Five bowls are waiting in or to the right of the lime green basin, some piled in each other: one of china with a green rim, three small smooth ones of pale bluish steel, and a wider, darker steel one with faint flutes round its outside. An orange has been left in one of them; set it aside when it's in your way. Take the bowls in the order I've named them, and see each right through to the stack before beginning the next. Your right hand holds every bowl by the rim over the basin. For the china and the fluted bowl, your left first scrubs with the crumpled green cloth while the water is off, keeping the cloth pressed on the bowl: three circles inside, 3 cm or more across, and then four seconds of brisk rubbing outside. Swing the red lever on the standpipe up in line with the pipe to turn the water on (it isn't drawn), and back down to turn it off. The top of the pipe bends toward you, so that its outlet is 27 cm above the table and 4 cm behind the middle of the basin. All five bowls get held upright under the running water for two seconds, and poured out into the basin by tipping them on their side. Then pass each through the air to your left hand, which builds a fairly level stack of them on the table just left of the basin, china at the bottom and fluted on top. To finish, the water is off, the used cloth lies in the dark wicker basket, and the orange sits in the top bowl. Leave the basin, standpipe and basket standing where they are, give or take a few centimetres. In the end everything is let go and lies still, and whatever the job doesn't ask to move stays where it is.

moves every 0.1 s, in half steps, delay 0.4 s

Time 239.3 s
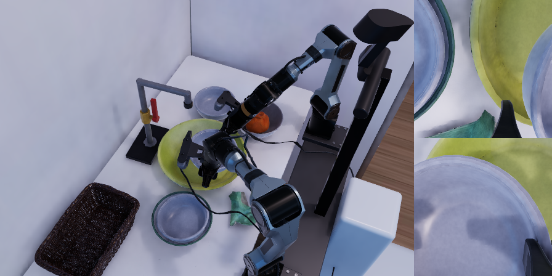C551 R511759465442582497539531587007 L501756430490593534524469592050

L495518507
L495516507
L496512505503498499460
L497508503503498499460
L497504503503498499464
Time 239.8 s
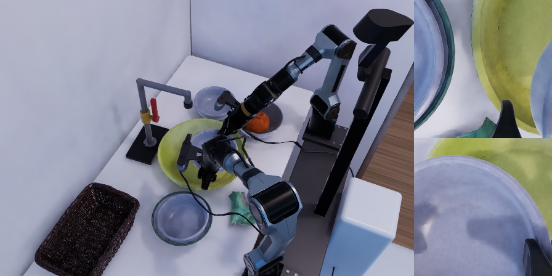C551 R511759465442582497539531587007 L501760430490593535524468592050

L497502501504498500484
L498504499502500501493
L497504497499502502493
L497504497499502502493
L499502497
